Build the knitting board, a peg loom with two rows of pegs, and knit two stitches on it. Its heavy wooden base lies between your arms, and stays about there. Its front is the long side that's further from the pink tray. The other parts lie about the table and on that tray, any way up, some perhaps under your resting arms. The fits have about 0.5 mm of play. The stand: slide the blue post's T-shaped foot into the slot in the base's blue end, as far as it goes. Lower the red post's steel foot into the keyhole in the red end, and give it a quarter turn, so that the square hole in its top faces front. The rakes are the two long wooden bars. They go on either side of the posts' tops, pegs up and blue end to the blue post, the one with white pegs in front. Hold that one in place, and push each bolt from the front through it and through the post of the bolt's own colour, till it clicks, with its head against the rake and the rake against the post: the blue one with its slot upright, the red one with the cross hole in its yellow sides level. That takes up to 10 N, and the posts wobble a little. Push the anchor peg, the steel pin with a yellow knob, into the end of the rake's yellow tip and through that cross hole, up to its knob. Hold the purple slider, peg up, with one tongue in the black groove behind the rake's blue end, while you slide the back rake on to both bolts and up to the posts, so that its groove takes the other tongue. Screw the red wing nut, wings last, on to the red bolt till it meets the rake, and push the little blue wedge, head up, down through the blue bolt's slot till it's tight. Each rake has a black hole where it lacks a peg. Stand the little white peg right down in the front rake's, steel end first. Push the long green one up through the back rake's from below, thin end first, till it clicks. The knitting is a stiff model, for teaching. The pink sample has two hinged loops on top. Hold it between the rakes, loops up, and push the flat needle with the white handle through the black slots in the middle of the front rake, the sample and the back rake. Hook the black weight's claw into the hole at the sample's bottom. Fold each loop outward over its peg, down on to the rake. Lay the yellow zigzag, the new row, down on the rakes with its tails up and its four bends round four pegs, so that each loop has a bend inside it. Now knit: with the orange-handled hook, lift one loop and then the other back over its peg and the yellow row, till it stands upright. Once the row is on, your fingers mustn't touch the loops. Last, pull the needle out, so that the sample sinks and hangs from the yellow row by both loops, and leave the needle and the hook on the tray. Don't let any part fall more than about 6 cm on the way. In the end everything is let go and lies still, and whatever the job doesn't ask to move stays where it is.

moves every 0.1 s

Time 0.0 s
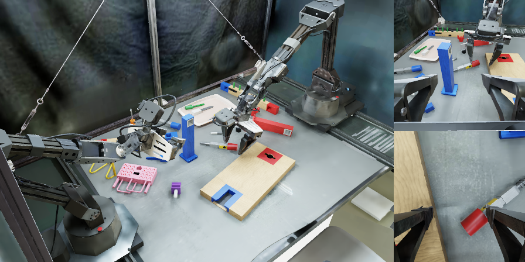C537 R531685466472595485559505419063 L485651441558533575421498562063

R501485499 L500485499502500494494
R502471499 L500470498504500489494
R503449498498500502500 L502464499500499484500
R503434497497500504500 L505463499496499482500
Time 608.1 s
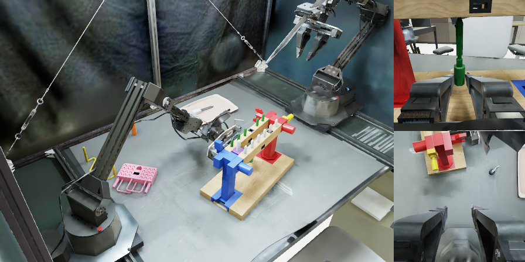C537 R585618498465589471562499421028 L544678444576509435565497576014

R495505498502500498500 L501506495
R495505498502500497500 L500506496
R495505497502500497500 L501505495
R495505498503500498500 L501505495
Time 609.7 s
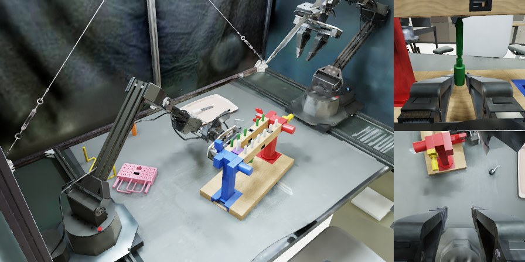C537 R586618498465589471561499421028 L544678444576509435565497576014

R495505498503500498500 L501504496
R495505497503500498500 L499505496501501503490
R496505497502500497500 L496504498501500504490
R496505497502500497500 L494503500501500505490
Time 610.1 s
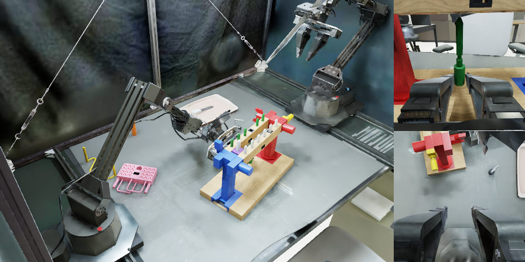C537 R585618498465589471561499421028 L544679444576511436565498576014

R495505497502500497500 L493501500502500505490
R495505498503500498500 L494499500502500503490
R495505498503500498500 L497498498
R495505498503500498500 L498499496
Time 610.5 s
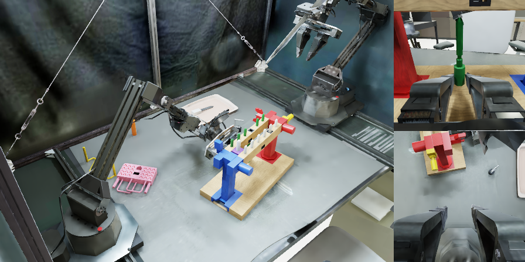C537 R585618498464589472561499421028 L542679445576513436564498576014

R495505497502500497500 L499499496
R496505497502500497500 L499499496
R495505497502500497500 L499499495
R495505498503500498500 L499499496
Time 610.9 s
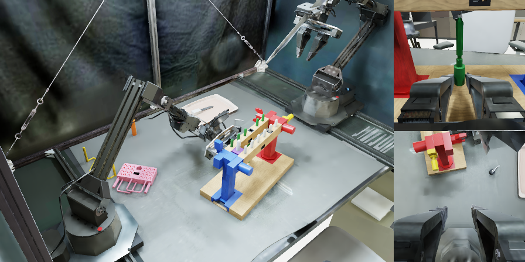C537 R586618498465589471561499421028 L542679445576513436564498576014

R495505498503500498500 L499499496
R495505497503500498500 L499499496
R496505497502500497500 L499499496
R496505497502499497500 L499499496
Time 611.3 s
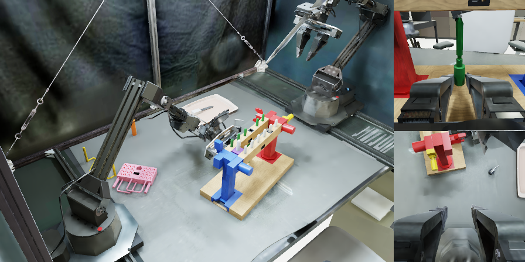C537 R586618498465589471561499421028 L542679445576514436565498576014

R495505497502500497500 L500499496
R495505498503500498500 L500499497
R495505498503500498500 L501500497
R495505498503500498500
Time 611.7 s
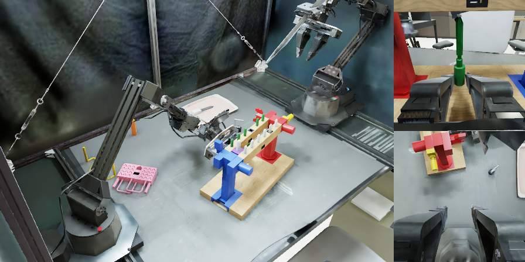C537 R585618498464589472561499421028 L542679445576514436565498576014

R495505497502500497500
R496505497502500497500 L501500497
R495505497502500497500 L501500498
R495505498503500498500
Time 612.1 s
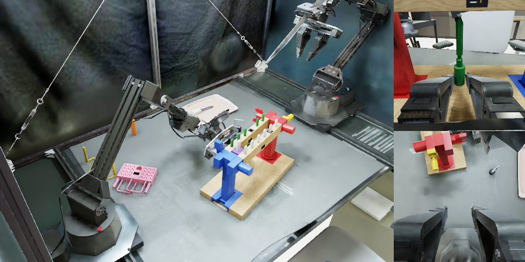C537 R586618498465589471562499421028 L542679445576514436565498576014

R495505498503500498500
R495505498503500498500
R496505497502500497500
R496505497502500497500
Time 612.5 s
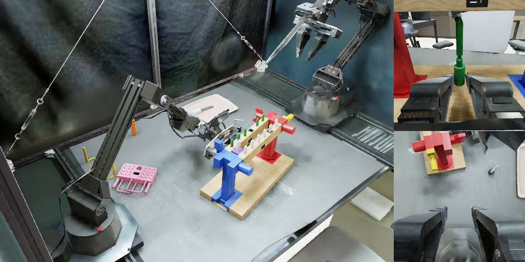C537 R585618498465589471561499421028 L542679445576514436565498576014

R495505497502500497500
R495505497502500498500
R495505498503500498500
R495505498503500498500
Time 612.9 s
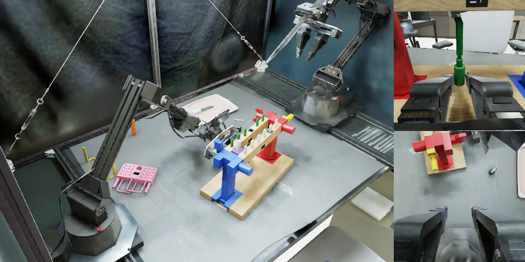C537 R585618498465589471561499421028 L542679444575514436565498576014

R495505497502500497500
R496505497502500497500
R495505497502500497500
R495505497502500498500
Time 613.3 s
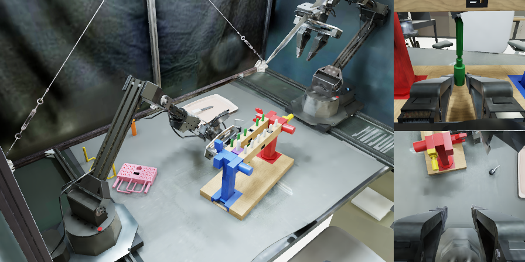C537 R586618498465589471562499421028 L542679444575514436565498576014

R495506498503500498500
R495505498503500498500 L500498500
R495505498503500498500 L500496500
R496505497502500497500 L500497499
R496505497502500497500
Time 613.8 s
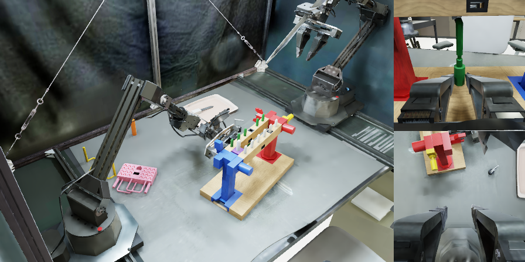C537 R585618498465589471561499421028 L542678444575515436565498576014

R495505497502500498500
R495505497502500497500
R495506497503500497500
R495505498503500498500
R495505498503500498500
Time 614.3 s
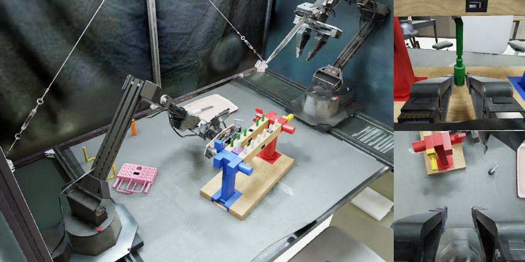C537 R585618498464589472561499421028 L542678444575515436565498576014

R495505497502500497500
R496505497502500497500
R495505497502500497500
R495505498503500498500
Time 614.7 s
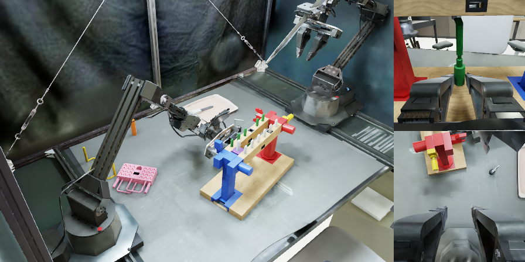C537 R586618498465589471561499421028 L542678444575515436565498576014

R495505498503500498500
R495505497503500498500
R496505497502500497500 L500498501
R496505497502500497500 L500497500
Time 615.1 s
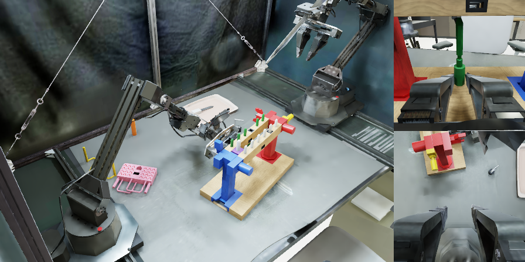C537 R586618498465589471561499421028 L542678444575515436565499576014

R495505497502500497500 L500497500
R495505498503500498500 L500498500
R495505498503500498500
R495505497503500497500
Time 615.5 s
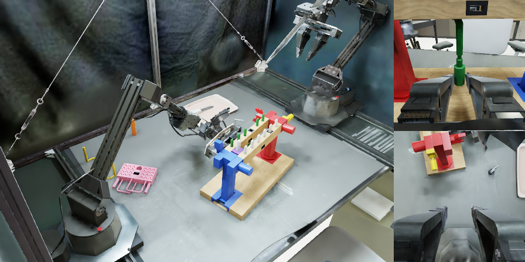C537 R585618498464589472561499421028 L542678444575515436565498576014

R496505497502500497500
R495505497502500498500
R495505497502500498500
R495505497502500498500
R495505497502500497500
R495505497502500497500
R495505498502500498500
R495505498503500498500
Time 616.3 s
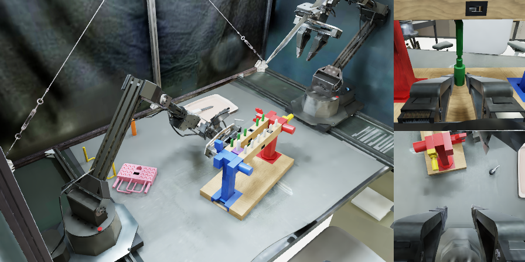C537 R586618498465589471561499421028 L542677444575515436565498576014

R495505498503500498500
R495505498503500498500
R496505497502500497500 L500497500
R496505497502500497500 L499495501
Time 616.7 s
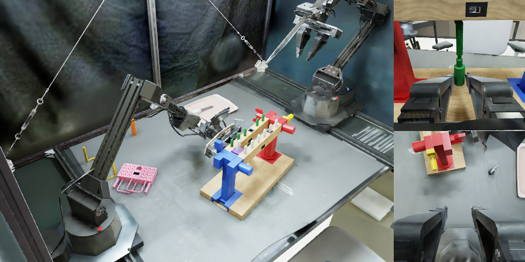C537 R585618498465589471561499421028 L542677444575514436565499576014

R495505497502500497500 L499495501
R495505497502500498500 L500497501
R495505498503500498500
R495505498503500498500
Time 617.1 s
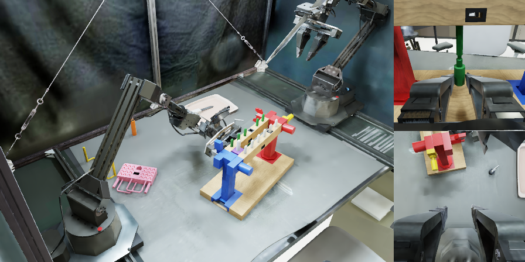C537 R585618498465589471561499421028 L542676444575514436565499576014

R495505497502500498500
R495505496502499497500
R495505497502499497500
R495505497502500498500
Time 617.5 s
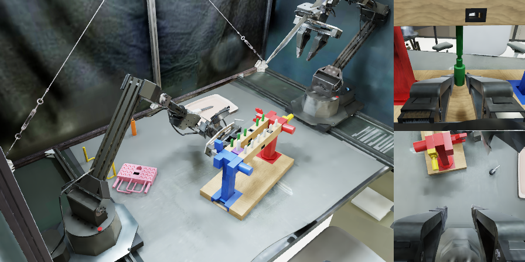C537 R586618498465589471562499421028 L542676444575514436565498576014

R495505498503501498500
R495505497503500498500
R496505497502499498500
R495505497502500497500
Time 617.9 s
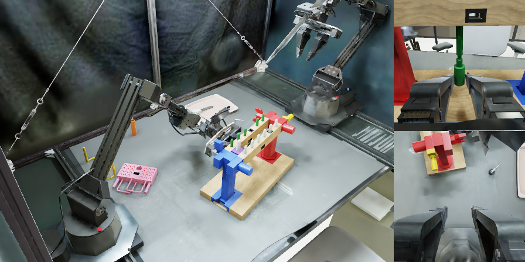C537 R586618498465589471561499421028 L542676444575514436565498576014

R495505497502500497500
R495505498503500498500
R495505498503500498500
R495505498503500498500
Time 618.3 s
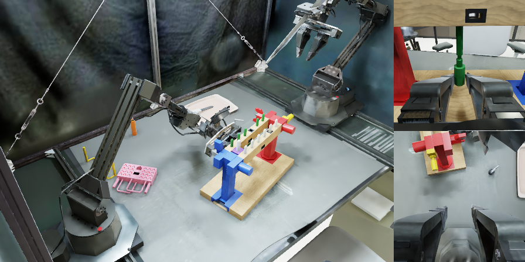C537 R585618498464589471561499421028 L542676444575514436565498576014

R495505497502500497500
R496505497502500497500 L500497500
R496506497502500497500 L500494500
R495505497503500497500 L500494500
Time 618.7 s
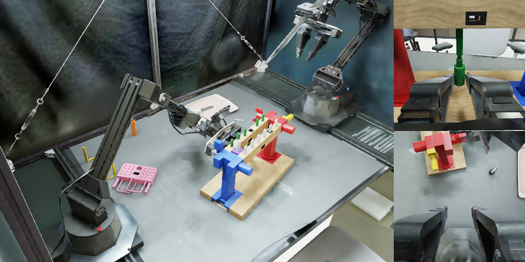C537 R586618498465589471561499421028 L542675444575515436565498576014

R495505498503500498500 L500496501
R495505497502500498500
R495505497502500498500
R495505497502500497500
R495505497502500497500
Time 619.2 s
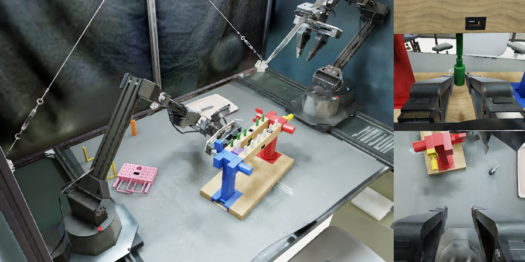C537 R586618498465589471561499421028 L542674444575515436565498576014

R495505498503500498500
R495505498503500498500
R495505498503500498500
R496505497502500497500
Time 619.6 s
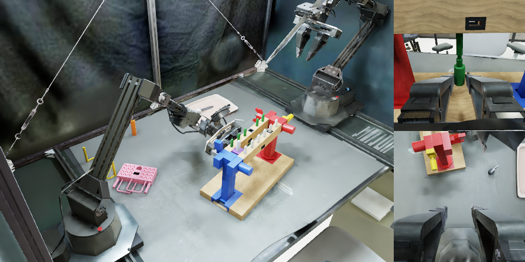C537 R585618498464589472561499421028 L542674444575515436565498576014

R496505497502500497500
R495505497502500497500
R495505497502500498500
R495505498503500498500
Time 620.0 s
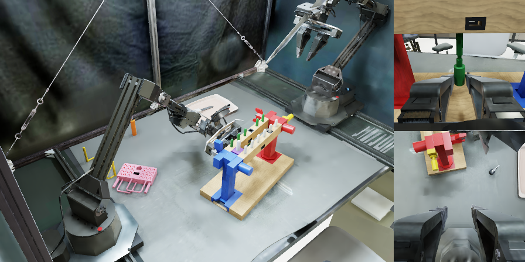C537 R585618498465589471561499421028 L542674444575515436565498576014

R495505498503500498500
R495505497502500497500
R496505497502500497500
R495505497502500497500
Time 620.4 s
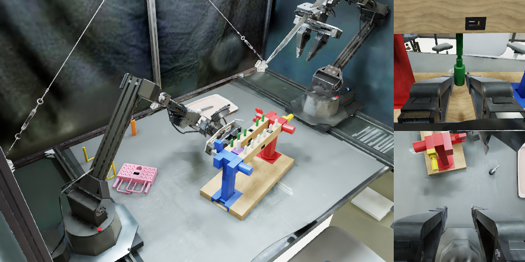C537 R586618498465589471561499421028 L542674444575515436565498576014

R495505498503500498500
R495505498503500498500
R495505498503500498500 L500496500
R496505497502500497500 L500492500
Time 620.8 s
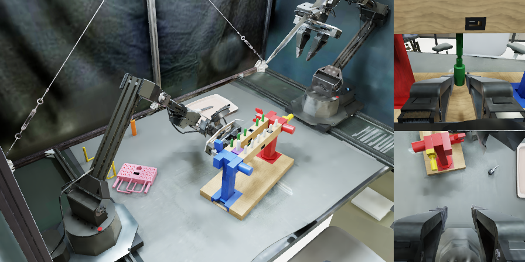C537 R585618498464589472561499421028 L542674444575515436565499576014

R496505497502500497500 L500492501
R495505497502500497500 L500494500
R495505497503500498500 L500495500
R495505498503500498500 L500495500
